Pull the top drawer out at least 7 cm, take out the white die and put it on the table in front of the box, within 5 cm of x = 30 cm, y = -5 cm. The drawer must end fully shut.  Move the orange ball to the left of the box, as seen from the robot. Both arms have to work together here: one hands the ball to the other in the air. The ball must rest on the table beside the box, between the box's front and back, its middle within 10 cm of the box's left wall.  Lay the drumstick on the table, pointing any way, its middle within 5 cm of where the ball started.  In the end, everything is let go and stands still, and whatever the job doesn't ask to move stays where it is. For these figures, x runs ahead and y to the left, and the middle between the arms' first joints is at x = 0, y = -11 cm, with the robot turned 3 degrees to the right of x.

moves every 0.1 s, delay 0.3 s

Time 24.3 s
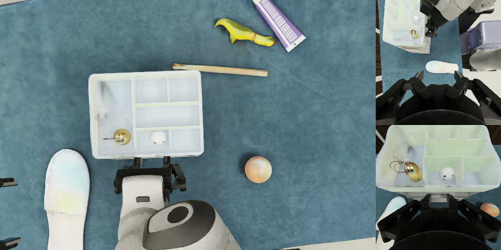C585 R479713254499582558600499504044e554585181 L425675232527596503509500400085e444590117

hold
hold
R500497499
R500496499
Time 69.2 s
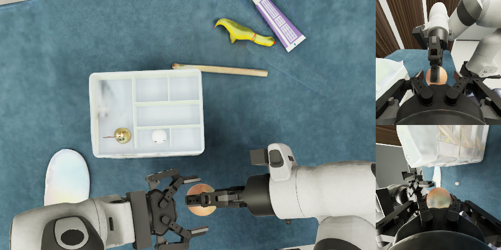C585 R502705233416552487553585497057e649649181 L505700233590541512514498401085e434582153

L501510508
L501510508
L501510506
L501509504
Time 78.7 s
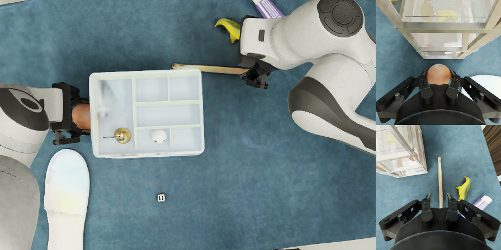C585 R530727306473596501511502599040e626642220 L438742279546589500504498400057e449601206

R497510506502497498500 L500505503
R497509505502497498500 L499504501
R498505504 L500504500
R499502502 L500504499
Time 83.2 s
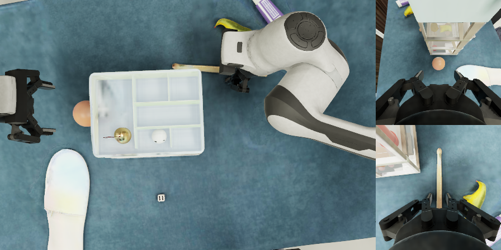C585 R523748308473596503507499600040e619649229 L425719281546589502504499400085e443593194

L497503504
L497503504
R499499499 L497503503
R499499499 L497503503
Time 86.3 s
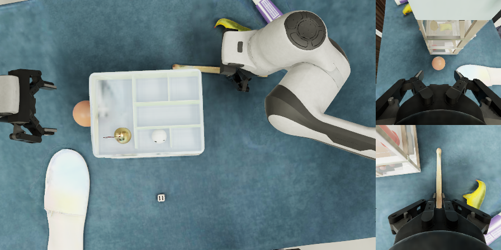C585 R524747308475597502507500600014e620648228 L425721281545589501504499400085e444594195

R548478490501497503490
R548484485501496503490e528482464
R545487482501495504490e526484464
R534489471501491503490
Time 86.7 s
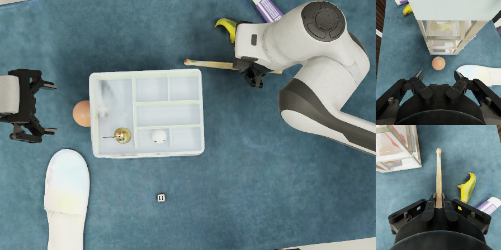C585 R533739309477597502509500600014e624644223 L425721281545589501504499400085e444594195

R524489463502488503490
R516489456502486503490
R508489451501484503490
R503490449501483503490
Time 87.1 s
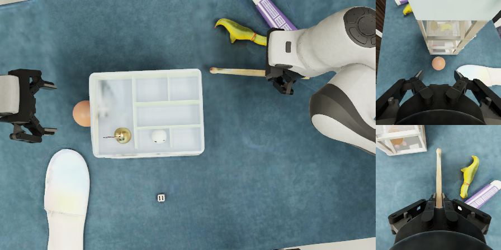C585 R546737304477597501506501600014e630640215 L425721281545589501504499400085e444594195

R500490449502483503490
R499491464502487503490e508484474
R498491465502487503490e506483475
R498491464503486503490
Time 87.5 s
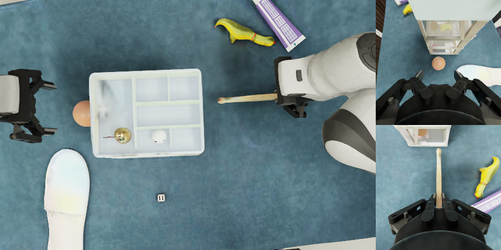C585 R550737289477597496490501600014e636637205 L425721281545589501504499400085e444594195

R497491460503485503490
R497490470503489503490
R495491468503489503490
R492492466504488503490
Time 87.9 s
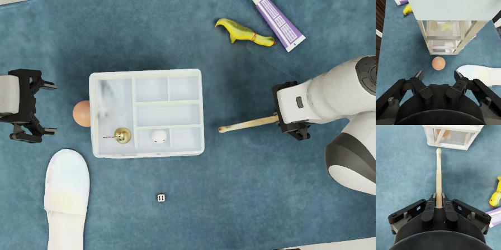C585 R550737277477597492478503597014e639635199 L425721281545589501504499400085e444594195

R490493462504486503490
R487496460504486503490
R487498464505487503490e500486482
R490499475506489502490e499487486
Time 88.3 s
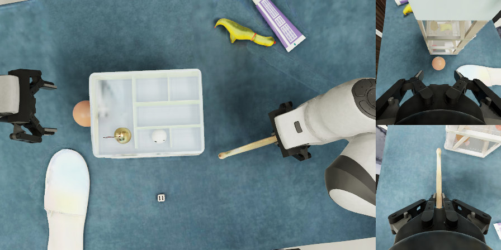C585 R549737265477597489468504595014e640633193 L425721281545589501504499400085e444594195

R493504486506492502490
R496509495506494502490
R497512501506495503490
R496509504506496503490
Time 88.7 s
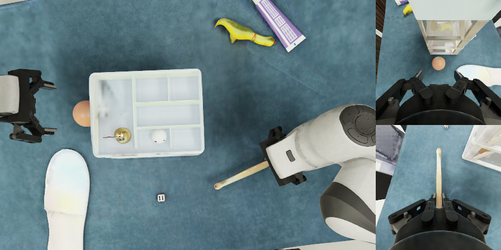C585 R545738253477596485458505591014e641631190 L425721281545589501504499400085e444594195

R494508507506496503490
R493506510506497503490
R492506511506497503490
R492506511505497503490
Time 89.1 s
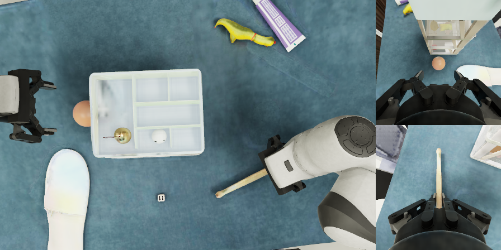C585 R546742249479597485456505590014e641631190 L425721281545589501504499400085e444594195

R493506512505498503490
R493506513505498503490
R493504515505498503490
R493501516505499503490
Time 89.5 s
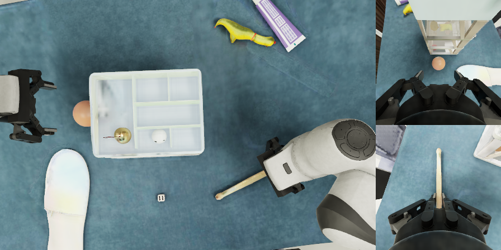C585 R546745248479597485454504589014e641632191 L425721281545589501504499400085e444594195

R493499517506499503490
R493498517506499503490
R493498517506499503490
R493498517506499503490
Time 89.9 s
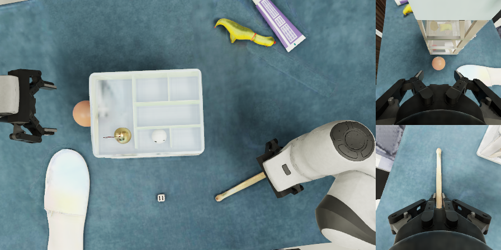C585 R546747247479596484454505589014e641632191 L425721281545589501504499400085e444594195

R493498517506499503490
R493498517506499503490
R493498517506499503490
R493498517506499503490
R493498517506499503490
R493498517506499503490
R493498517506499503490
R493498517506499503490
R496499509503499502490
R500499500500500500490
R500499500500500500530
R500499500500500500530
R500499500500500500530
R498498503501500501520
R497497505502500502507
R496496506
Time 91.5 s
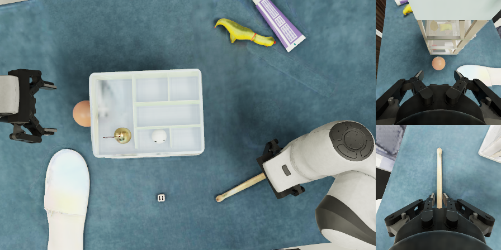C585 R546747246480596483454506589031e640632191 L425721281545589501504499400085e444594195

R496496506
R497497505
R498498503
R499499501
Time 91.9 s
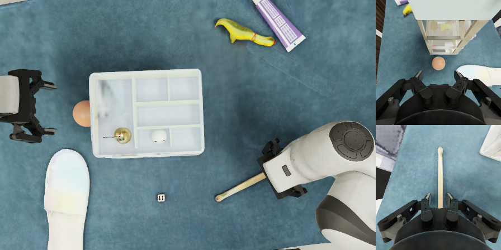C585 R547747246480596483454506589044e640632191 L425721281545589501504499400085e444594195

hold
hold
R503486502
R506473505
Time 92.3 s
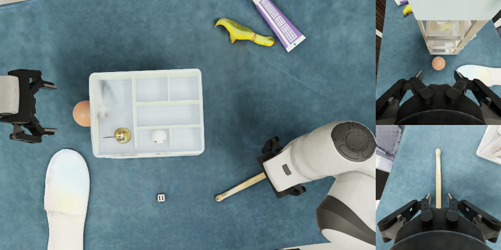C585 R546747247478596484455504589044e640631191 L425721281545589501504499400085e444594195

R511456507
R518446508
R520448506e500480463
R520454503e500484465
R516468499
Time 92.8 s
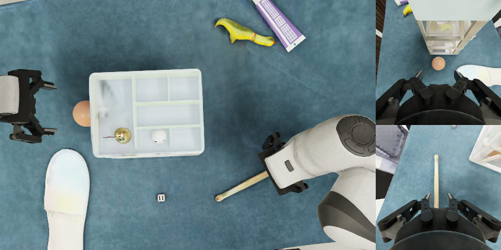C585 R545739250477596484454504589044e640629188 L425720281545589501504499400085e444594195

R513478497
R509489496
R507495495
R507498495
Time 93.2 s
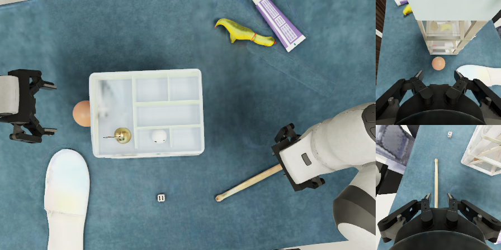C585 R549726252478596485454503589044e639624181 L425720281545589501504499400085e444594195

R507499496
R507499496
R507499496
R506498497
R503498498
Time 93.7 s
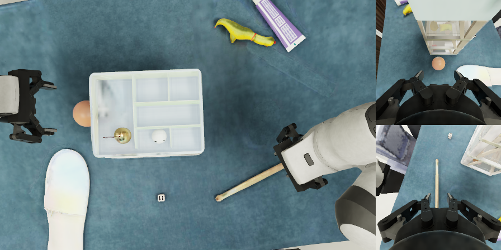C585 R550723252479597485454504589044e639623179 L425720281545589501504499400085e444594195

R501498499
R498499499
R497499500
R497500500
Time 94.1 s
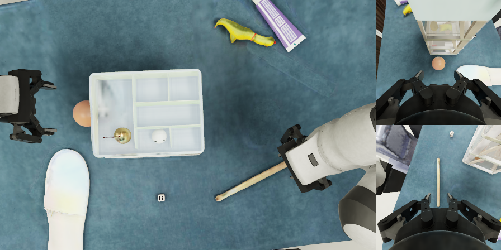C585 R552723252479597484454505589044e639623177 L425720281545589501504499400085e444594195

R498500501
R498500501
R498500501
R498500501
R498500501
R498500501
R498500501
R498500501
R498500501
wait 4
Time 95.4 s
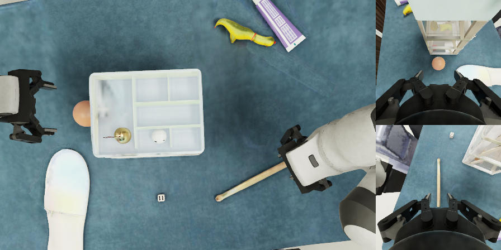C585 R551723251479596484454504589044e640623177 L425720281545589501504499400085e444594195

hold
hold
hold
hold
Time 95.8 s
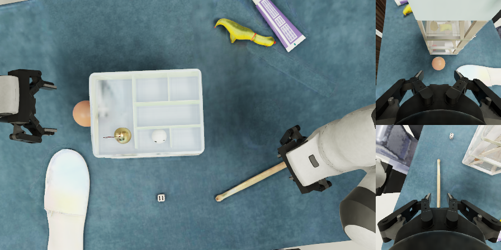C585 R551723251478596484454504589044e640624177 L425720281545589501504499400085e444594195

done
